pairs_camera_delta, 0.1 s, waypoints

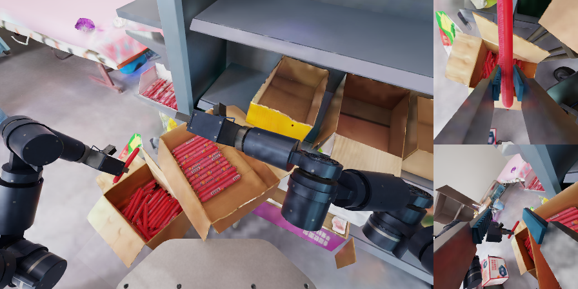R -69 -61 498, -75 -31 58, 57 13 81, 46. L -315 82 692, 28 36 89, 89 25 -38, 16. Base. Camera 1063, 0 -60 -80

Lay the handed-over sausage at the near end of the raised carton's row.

R: position x=+0 y=-3 z=+2 rotation rx=+1.2 ry=-0.5 rz=-0.8 | L: position x=+10 y=-39 z=-36 rotation rx=+4.1 ry=+7.7 rz=+0.0 grip=-16 | base forward=+0 left=+0 turn_left=+0.0
